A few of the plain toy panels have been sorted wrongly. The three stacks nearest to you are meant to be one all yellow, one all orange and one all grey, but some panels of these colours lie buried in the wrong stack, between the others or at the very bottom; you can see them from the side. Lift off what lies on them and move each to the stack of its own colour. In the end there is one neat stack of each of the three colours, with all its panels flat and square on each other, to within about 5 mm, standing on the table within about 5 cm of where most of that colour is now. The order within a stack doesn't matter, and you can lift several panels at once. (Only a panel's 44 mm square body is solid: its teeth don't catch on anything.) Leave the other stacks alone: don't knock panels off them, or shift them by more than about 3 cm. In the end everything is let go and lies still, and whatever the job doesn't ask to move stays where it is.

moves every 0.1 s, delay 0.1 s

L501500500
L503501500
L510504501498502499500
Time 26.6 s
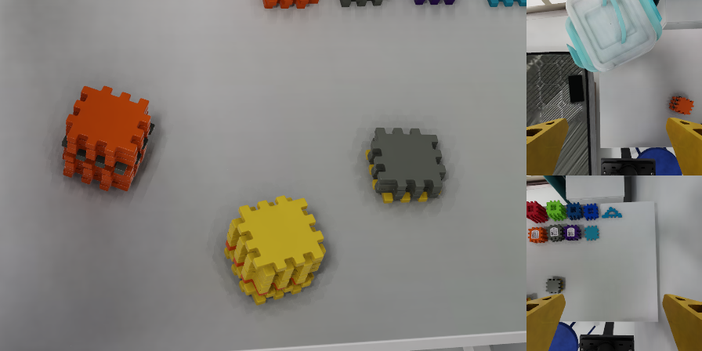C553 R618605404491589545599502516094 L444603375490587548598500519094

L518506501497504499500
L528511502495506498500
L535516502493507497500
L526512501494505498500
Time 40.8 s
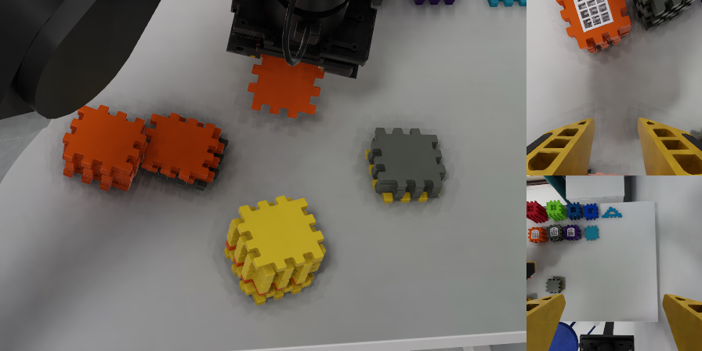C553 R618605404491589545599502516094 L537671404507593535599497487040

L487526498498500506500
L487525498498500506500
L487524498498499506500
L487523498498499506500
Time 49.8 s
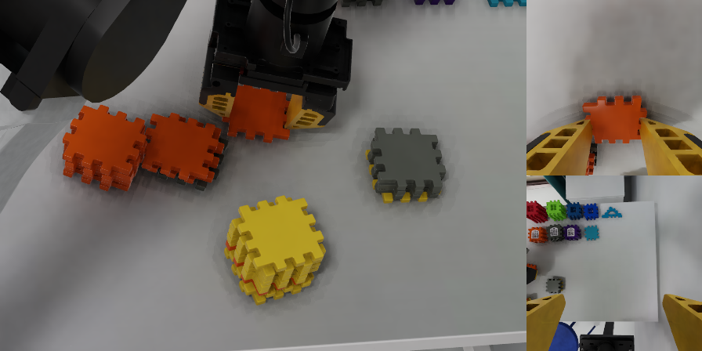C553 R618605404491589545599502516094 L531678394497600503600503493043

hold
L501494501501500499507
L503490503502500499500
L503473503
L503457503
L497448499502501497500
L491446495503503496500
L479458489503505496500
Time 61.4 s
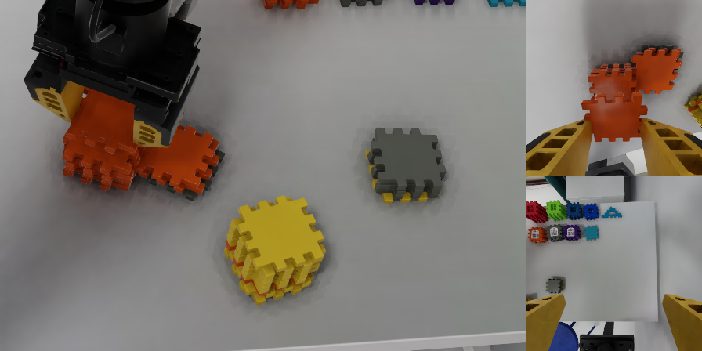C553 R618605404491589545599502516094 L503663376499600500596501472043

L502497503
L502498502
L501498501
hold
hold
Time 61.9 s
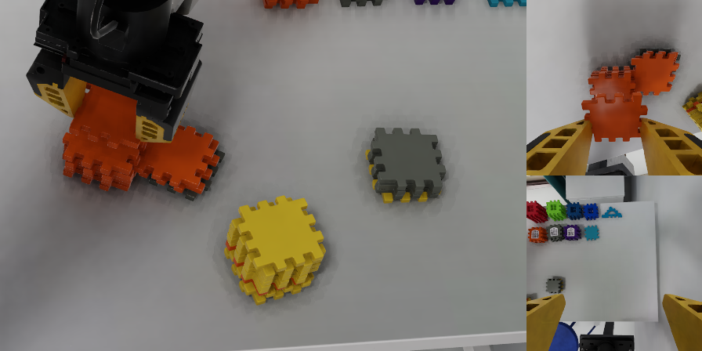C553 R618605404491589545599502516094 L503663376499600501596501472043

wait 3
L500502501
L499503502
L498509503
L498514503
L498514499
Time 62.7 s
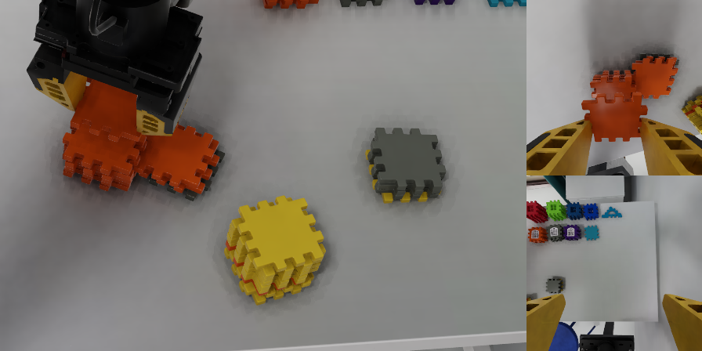C553 R618605404491589545599502516094 L504663379501600505596500473043

L496518494497501502500
L496522491496501503500
L495524489494501503500
L494525487493500504500
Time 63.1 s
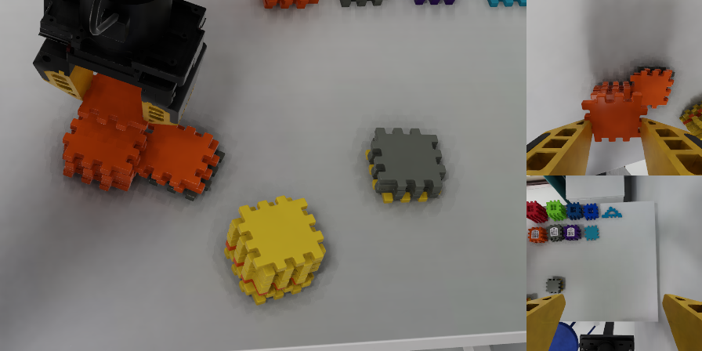C553 R618605404491589545599502516094 L504663380502600507596500473043

L494526488494500504500
L494527487493500504500
L493526486492500504500
L493525486493500504500
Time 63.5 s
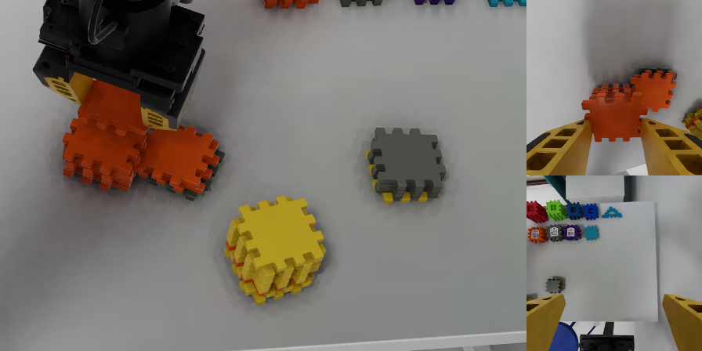C553 R618605404491589545599502516094 L504665381502600507596500473043

L494523487493500504500
L493522486493500504500
L494521487493500504500
L494520487493500504500
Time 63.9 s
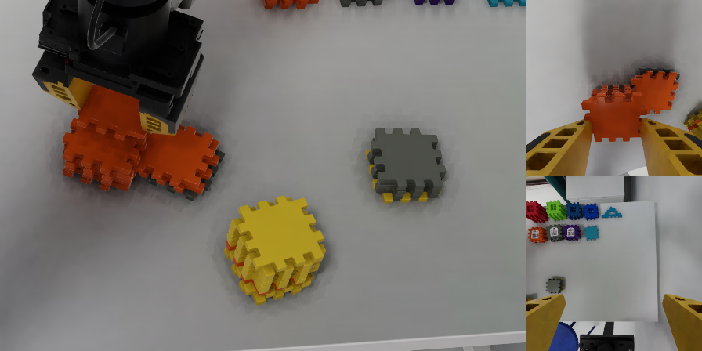C553 R618605404491589545599502516094 L504666381502600508596500473043

L494520487493500504500
L494520487493501504500
L495516489494500503500
L497509494497500502500
L499503497
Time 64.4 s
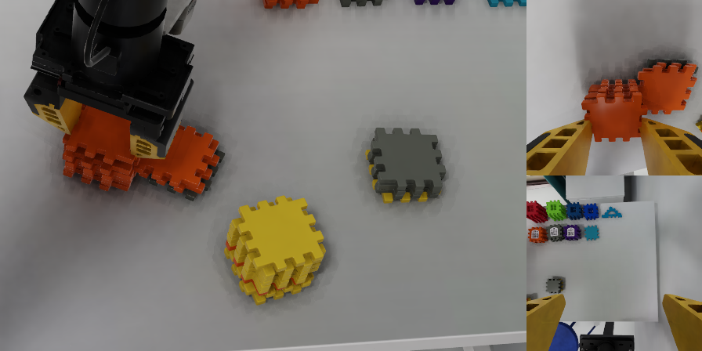C553 R618605404491589545599502516094 L502671377499600502596501473043

hold
hold
hold
hold
L500500500500500500514
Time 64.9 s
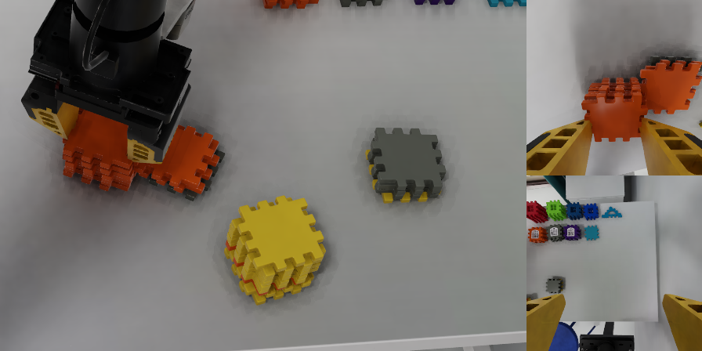C553 R618605404491589545599502516094 L502671377499600501596502473045

hold
L500500500500500500496
L500500500500500500490
L500500500500500500495
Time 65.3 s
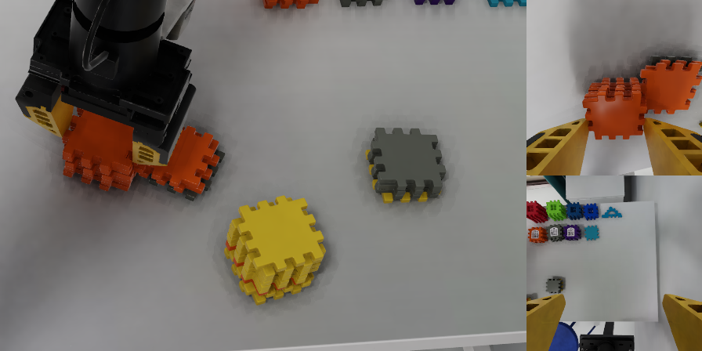C553 R618605404491589545599502516094 L502671377499600501596502473046

hold
hold
hold
L500500500500500500512
L500500500500500500512
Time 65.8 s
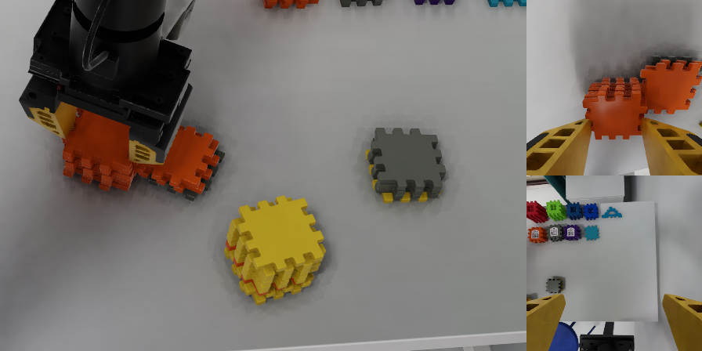C553 R618605404491589545599502516094 L502671377499600501596502473051

L501495503501501499533
L503491505502501499527
L504483505502503499513
L504474505502505499500
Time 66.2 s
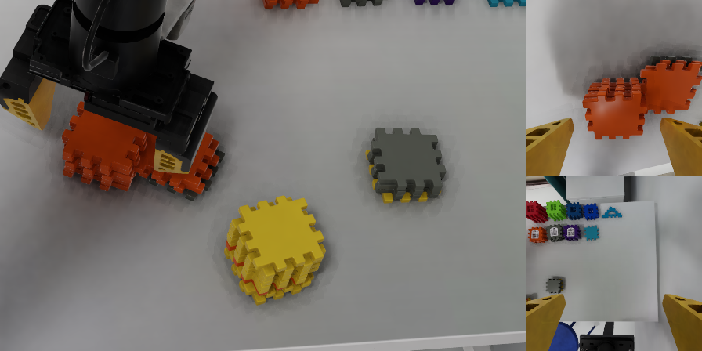C553 R618605404491589545599502516094 L502670377498600500596502473083

L506474507503509499500
L508477509504513498500
L509481508504518498500
L511484507503521498500
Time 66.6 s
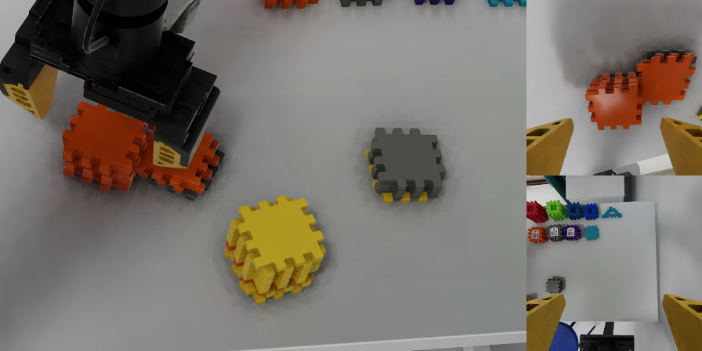C553 R618605404491589545599502516094 L502668377498600500594502465083

L513485507503525498500
L513487506503528499500
L513489506502529499500
L513490506502530499500
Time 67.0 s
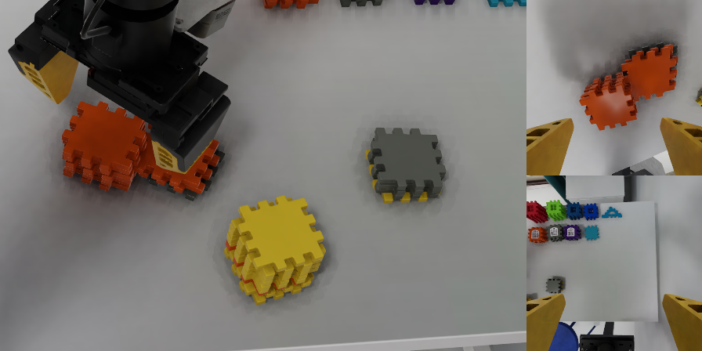C553 R618605404491589545599502516094 L505666377499600501583502444083

L514491507502530499500
L514491506502531499500
L514491506502531499500
L514491506502531499500
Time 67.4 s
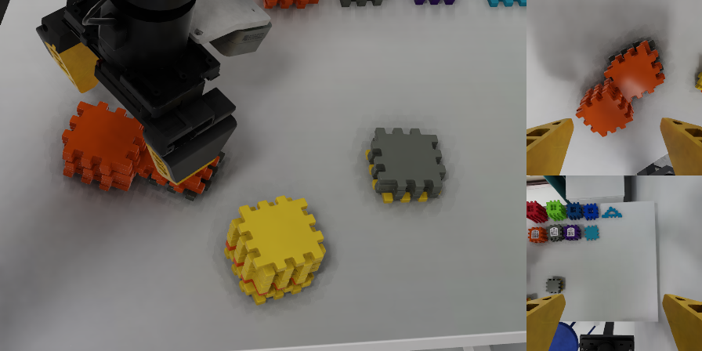C553 R618605404491589545599502516094 L508666378499600502562502421083

L514491507502530499500
L514491507502530499500
L514491506502530499500
L514491506502531499500
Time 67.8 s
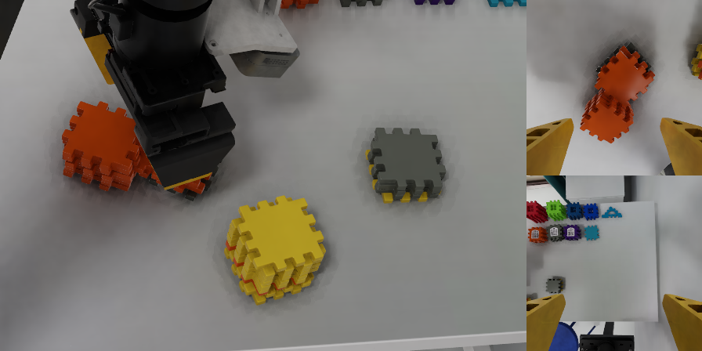C553 R618605404491589545599502516094 L510666379499600502542502409083

L514491506501531499500
L514492506501531499500
L515492506501530499500
L515491505502530499500
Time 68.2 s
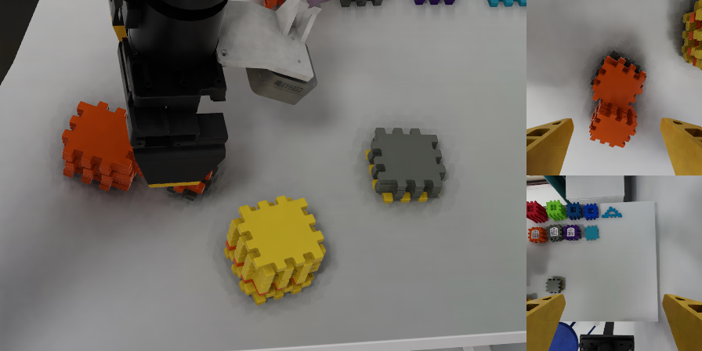C553 R618605404491589545599502516094 L512666380499600502515502401083

L514491506502527499500
L513491505502525499500
L512491505501521499500
L511492504501518498500
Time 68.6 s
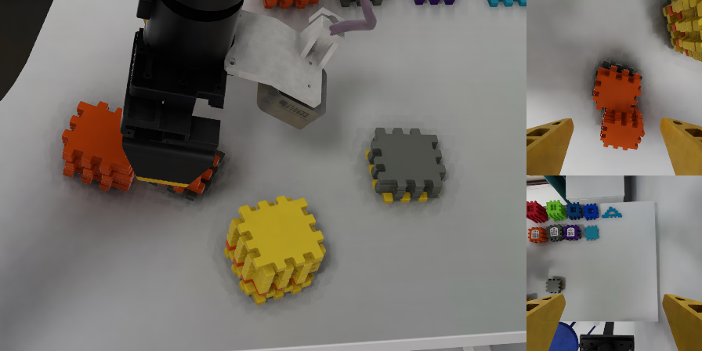C553 R618605404491589545599502516094 L514666380499600503492502400083

L510493504501513498500
L509495504501510498500
L508498503501507498500
L508500503501505498500
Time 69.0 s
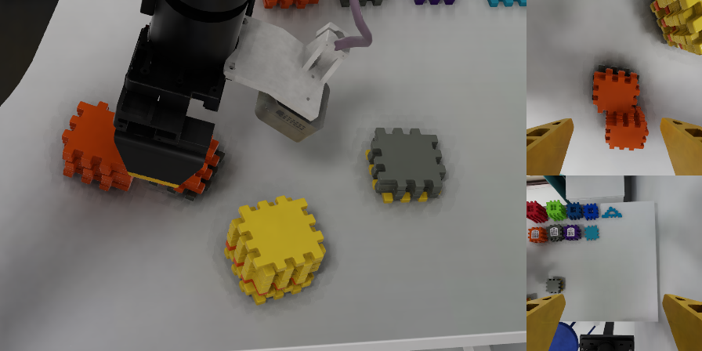C553 R618605404491589545599502516094 L515667380499600502483502401083

L508502503501503498500
L507502501500503498500
L505503500
L505503499
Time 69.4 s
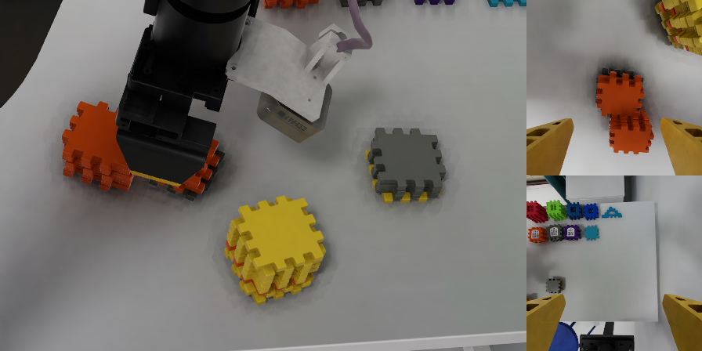C553 R618605404491589545599502516094 L516667381500600504482503402083

L504503498
L504502497
L503502497
L503501497
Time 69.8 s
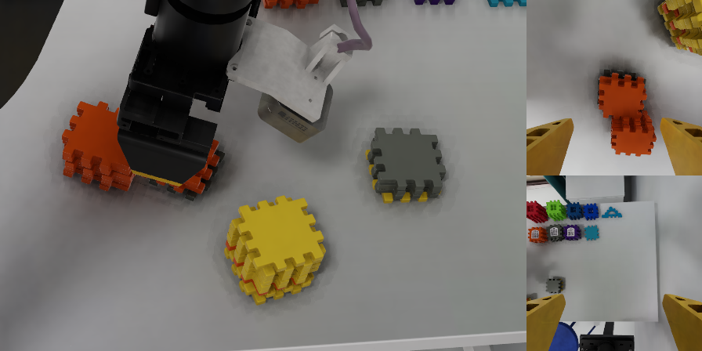C553 R618605404491589545599502516094 L516668381500600504482504402083

L504501497
L504501497
L503501497
L503500498
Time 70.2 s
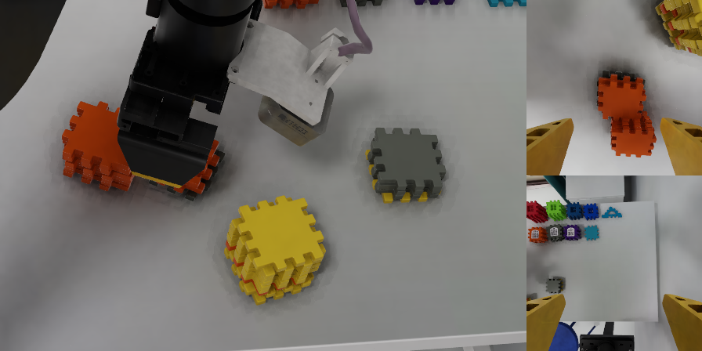C553 R618605404491589545599502516094 L516668381500600503480503402083

L502500498
L502500499
hold
hold
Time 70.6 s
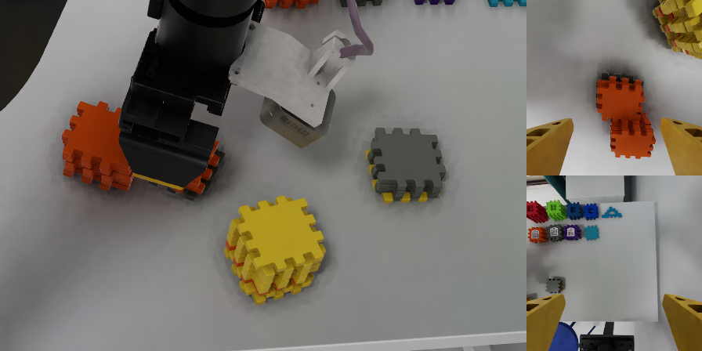C553 R618605404491589545599502516094 L517668381501600503480503402083

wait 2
L500501499500502501500
L501503498500504501500
L501508497500507501500
L501513496501509501500
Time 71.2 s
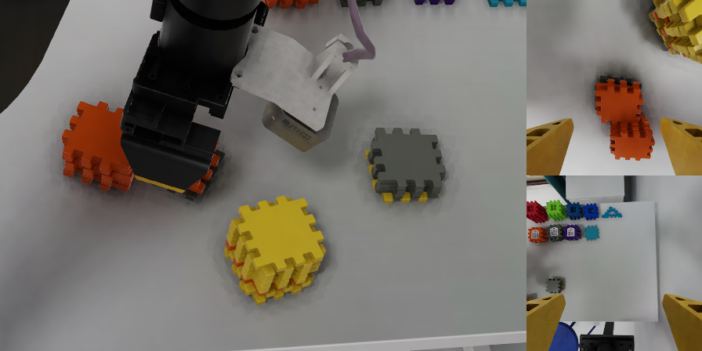C553 R618605404491589545599502516094 L517669380501600503477503403083

L500511497500507501500
L499510497500505501500
L499508500500503500500
L498509500
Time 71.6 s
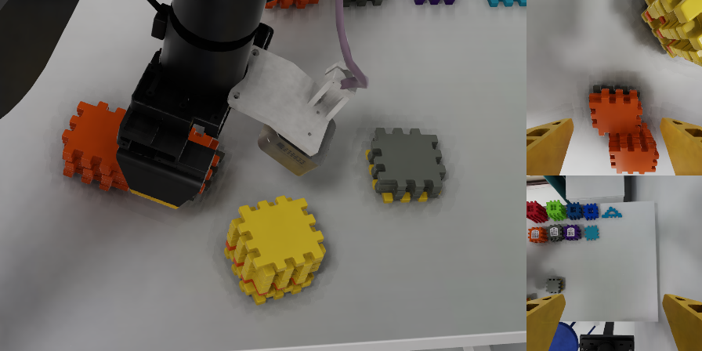C553 R618605404491589545599502516094 L518672379501600503471503404083

L498509500
L498509500
L498507500
L499505500500500501489
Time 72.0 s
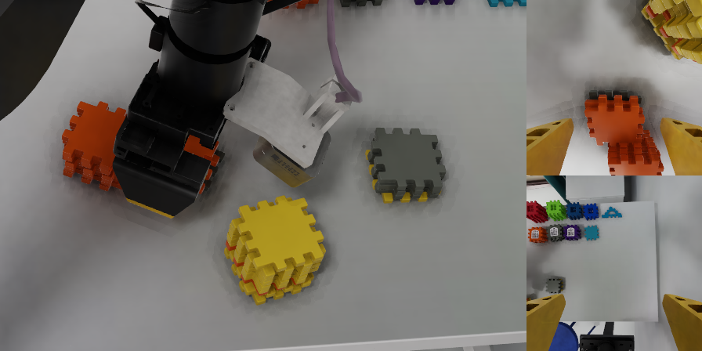C553 R618605404491589545599502516094 L518675379501600502469503405083

L499504500500500501489
L499503501500500500494
L498502501
L498502500
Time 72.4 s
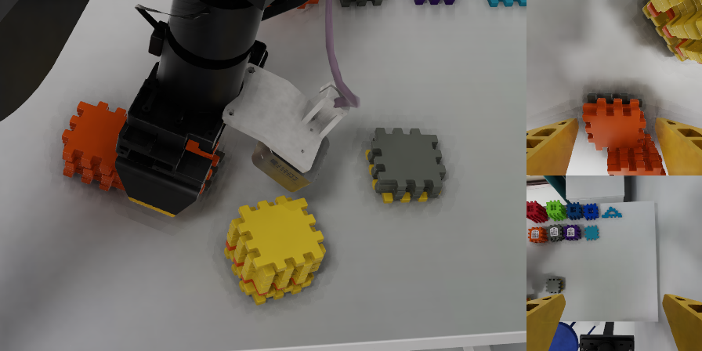C553 R618605404491589545599502516094 L518676379501600502469503405073

L498501501
hold
hold
hold
L499500501501499500465
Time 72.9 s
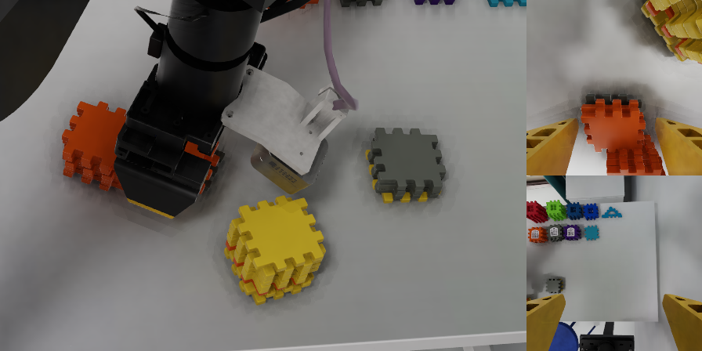C553 R618605404491589545599502516094 L518676379501600502469502405073

L500501500501499500465
L502496501501499500483
L505491503502499500495
L507474503502499499495
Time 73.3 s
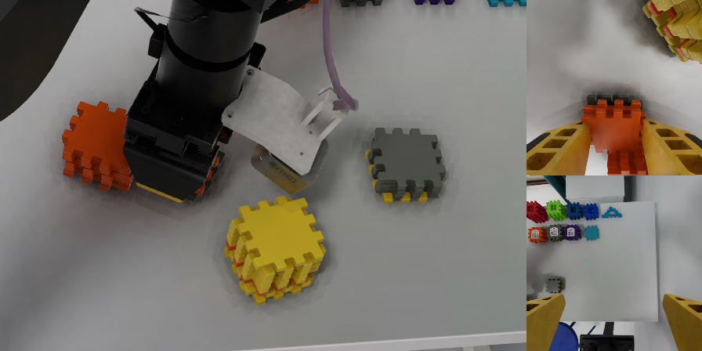C553 R618605404491589545599502516094 L518676379501600502469502405043

L509458502502499499495
L511447506504499498505
L511441509506499496500
L500451509507498496500
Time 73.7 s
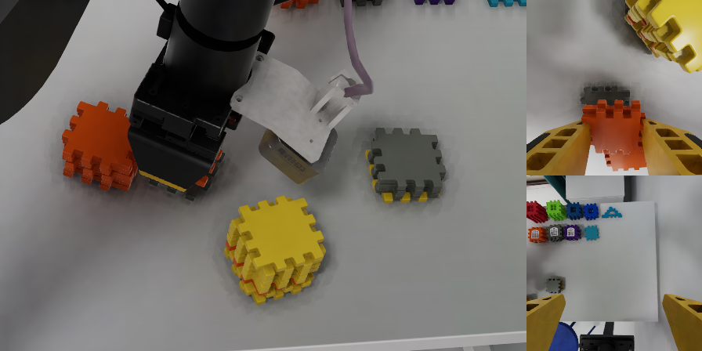C553 R618605404491589545599502516094 L518668377498600498468497405043

L490462508507497496500
L481474506505497497500
L475481505504496498500
L475487501503497499500
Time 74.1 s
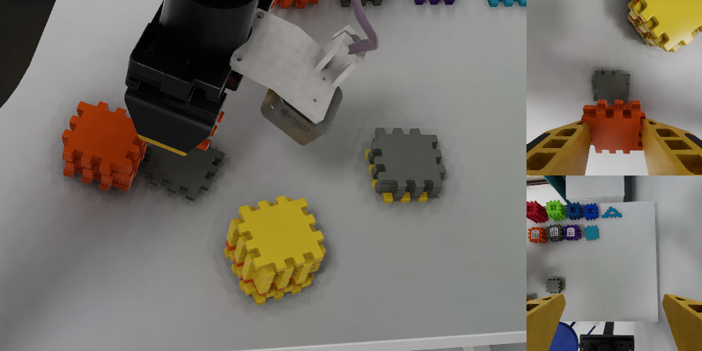C553 R618605404491589545599502516094 L514661379501600501471502404043

L480490498
L484491499
L486491500
L487491502503499499500
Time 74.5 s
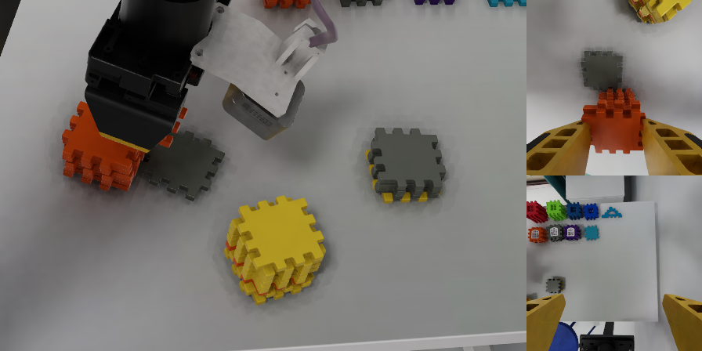C553 R618605404491589545599502516094 L509662378500600500472500404043

L488491502503499499500
L489491503504499499500
L490491503504499499500
L492491504504499498500
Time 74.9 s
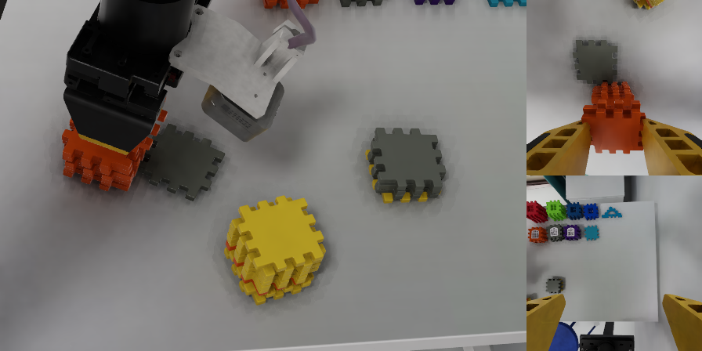C553 R618605404491589545599502516094 L506663377499600499472499404043

L494491504504499498500
L496491503504499499500
L498490502504499499500
L498490503504499499500
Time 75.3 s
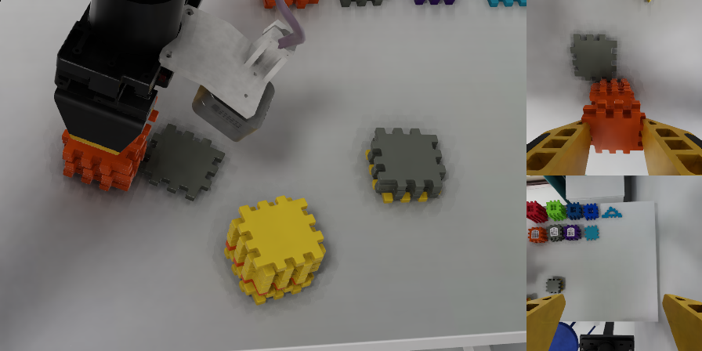C553 R618605404491589545599502516094 L505663377499600499472499404043

L498490503504499499500
L498489503504499498500
L498491503504499499500
L498495502
L498499501
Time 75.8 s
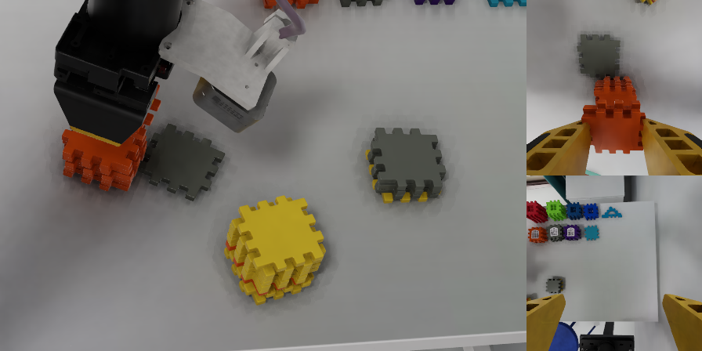C553 R618605404491589545599502516094 L505660378501600503473503404043

L498501500
L498500501
hold
hold
hold
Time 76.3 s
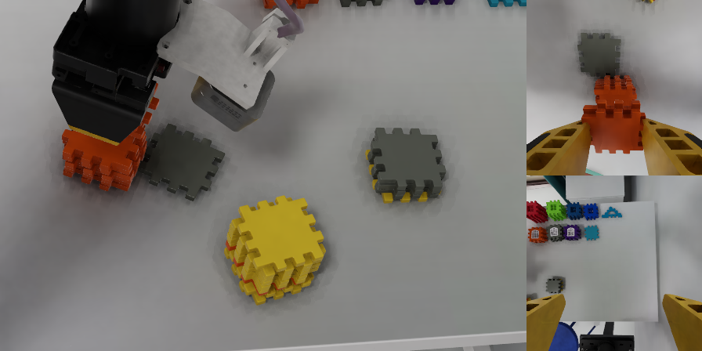C553 R618605404491589545599502516094 L505661378501600503473503404043

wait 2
L500501500
L499503501
L499509501
L499513500
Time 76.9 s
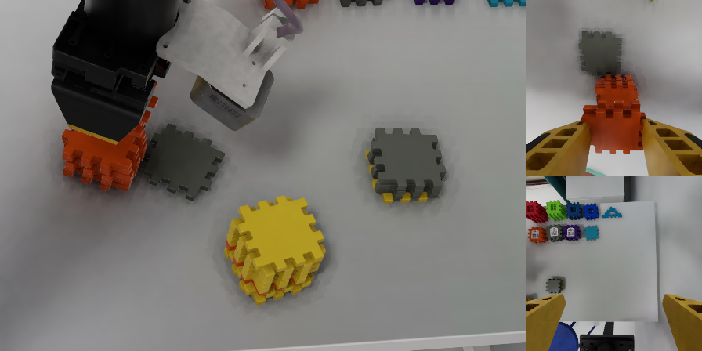C553 R618605404491589545599502516094 L505661379501600504473504404043

L499512498
L499512498
L499512499
L499513498
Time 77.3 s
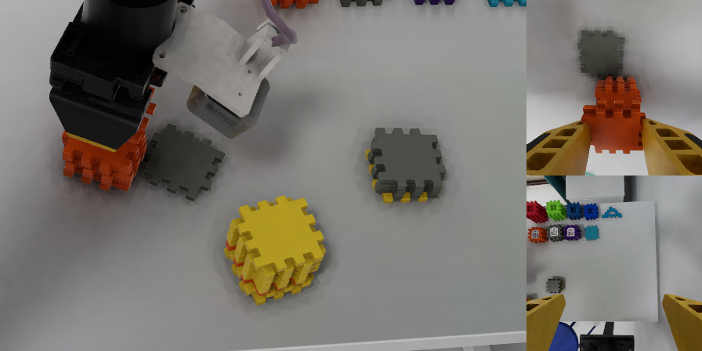C553 R618605404491589545599502516094 L505664379501600505473505404043

L499515498
L499515498
L499514498497500501500
L499514497497500501500
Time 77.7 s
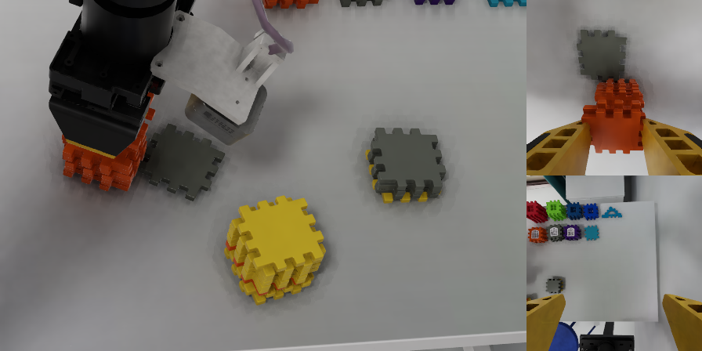C553 R618605404491589545599502516094 L504666379502600506473506404043

L499514497497500501500
L499512496496500502500
L499511497496500502500
L499510497496500502500
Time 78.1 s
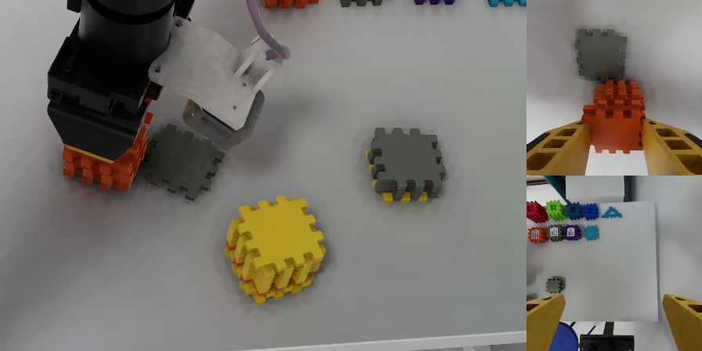C553 R618605404491589545599502516094 L504667379502600506474506404043

L499509497497501501500
L500508498497501501500
L499509497497500501500
L500507498497500501500
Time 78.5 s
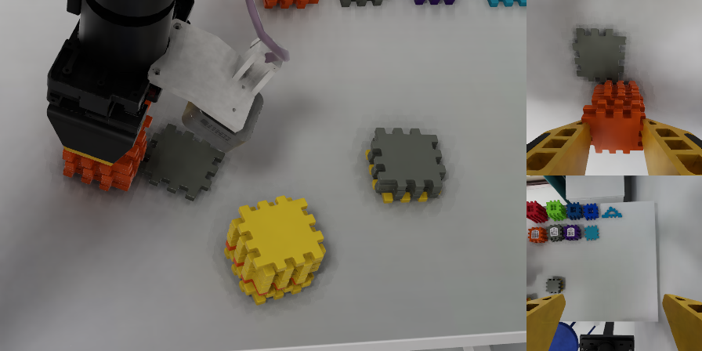C553 R618605404491589545599502516094 L504668379501600504474505404043

L500504499
L500502499
hold
hold
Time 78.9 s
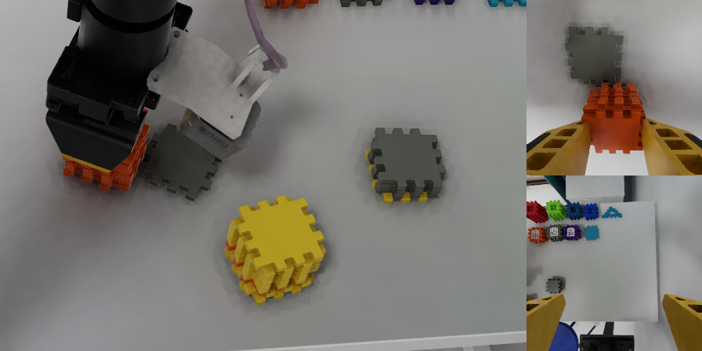C553 R618605404491589545599502516094 L504669378500600503474503404043

L501499500500500500514
hold
L501499500500500500496
L501499500500500500490
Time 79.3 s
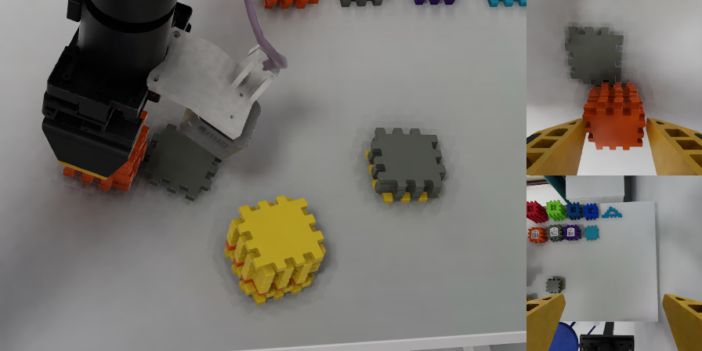C553 R618605404491589545599502516094 L504669378500600503474503404051

L501500500500500500495
hold
hold
hold
L501499500500500500512
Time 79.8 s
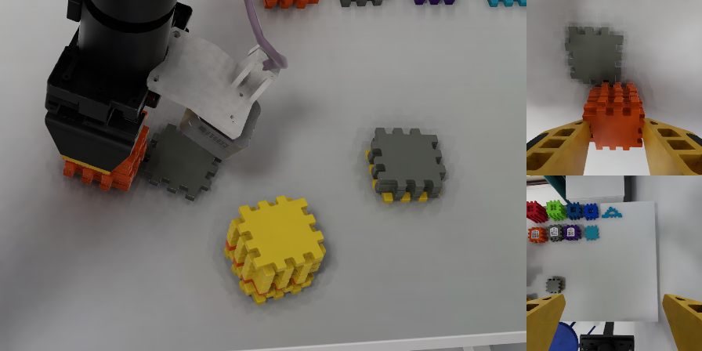C553 R618605404491589545599502516094 L504669378500600503474503404046

L501499500500501500512
L502494503501501499533
L503489505502501499527
L504480506502500498514
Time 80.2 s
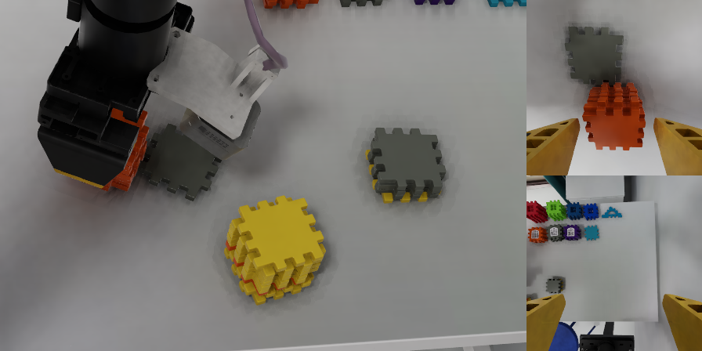C553 R618605404491589545599502516094 L504668378500600502474502404083

L506471507503500498500
L514474507503502498500
L523480506504503498500
L530487505503503498500
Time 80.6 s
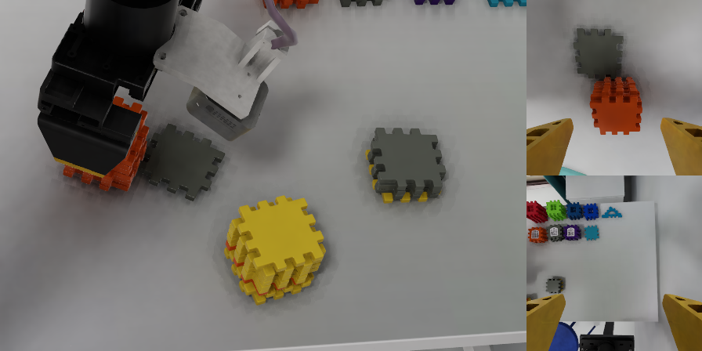C553 R618605404491589545599502516094 L506663379500600503472503404084

L533493502501503499500
L531500502500502499500
L528504501500502499500
L520502501
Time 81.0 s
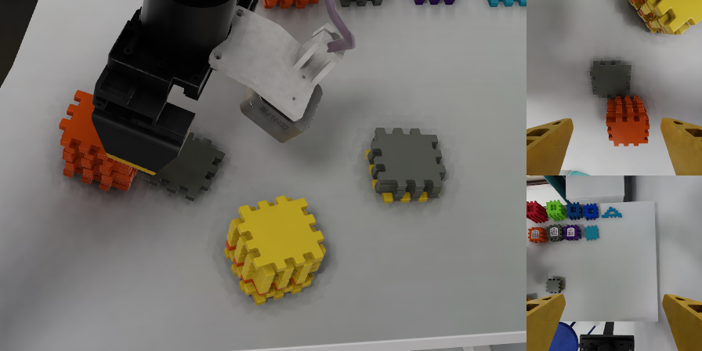C553 R618605404491589545599502516094 L515664379500600502468502405084

L513505502
L509506503
L508508503
L506509500
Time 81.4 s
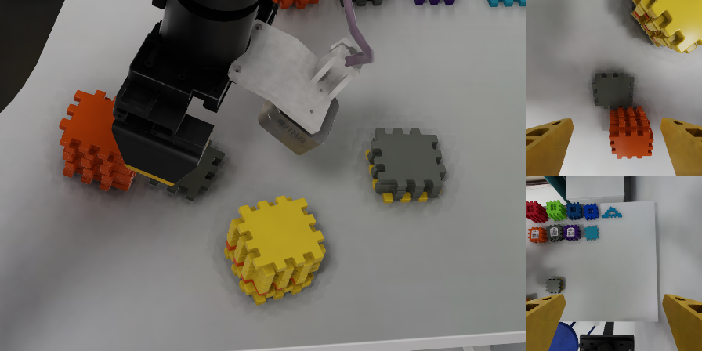C553 R618605404491589545599502516094 L517665380501600503469503405084

L504511497
L502512495
L502513494
L502513495
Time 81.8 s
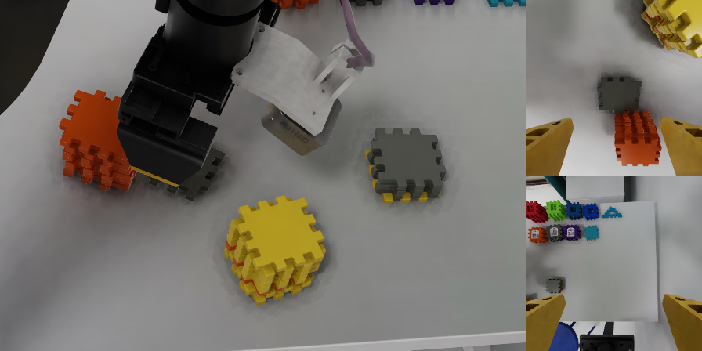C553 R618605404491589545599502516094 L518668381501600504469504405084

L502512495
L501509494
L502507494
L502505495
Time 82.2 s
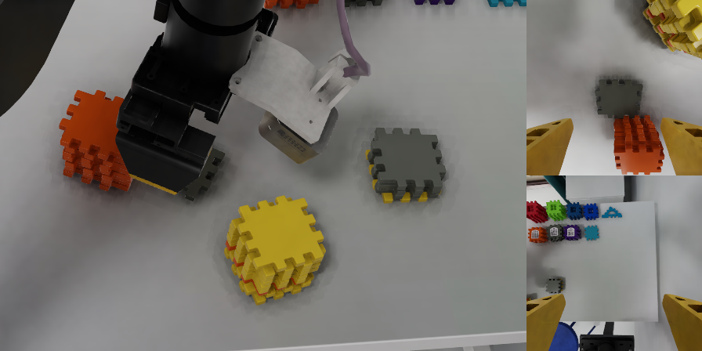C553 R618605404491589545599502516094 L518669381501600503469504405084

L502505495
L502505495
L502505495
L502503496
L502502498
